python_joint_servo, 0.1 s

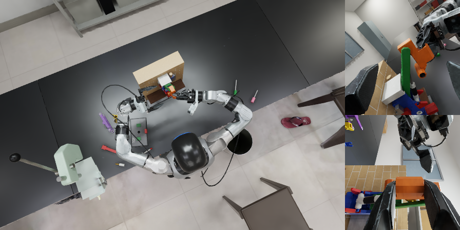R joints -43 -83 27 -17 3 -33 5, 287 -56 276, 44 90 1, -1 -1 100, 30. L joints -94 62 -84 23 -89 -39 -66, 310 17 302, -8 -99 7, -81 3 -58, 82. Camera 17 69 1189, 20 -8 -98, -41 -91 -1
right.servo_j([-0.748, -1.453, 0.480, -0.289, 0.044, -0.573, 0.084])
right.gripper.move(0.030)
left.servo_j([-1.646, 1.076, -1.473, 0.396, -1.546, -0.674, -1.151])
left.gripper.move(0.082)

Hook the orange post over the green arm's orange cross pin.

right.servo_j([-0.783, -1.452, 0.487, -0.271, 0.093, -0.588, 0.140])
right.gripper.move(0.019)
